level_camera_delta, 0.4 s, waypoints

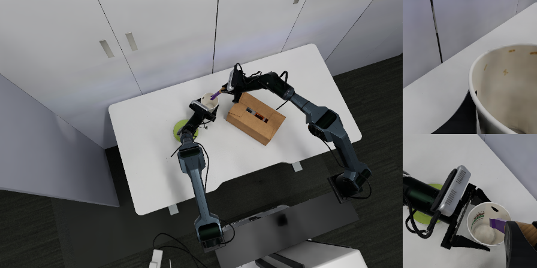R 102 1179 547, -72 68 14, 18 -2 98, 16. L 43 1371 562, 53 25 81, 84 0 -55, 77. Camera 1455, 0 96 28, 100 0 0

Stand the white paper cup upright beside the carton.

R485575503500501500484 L500500500500500500499
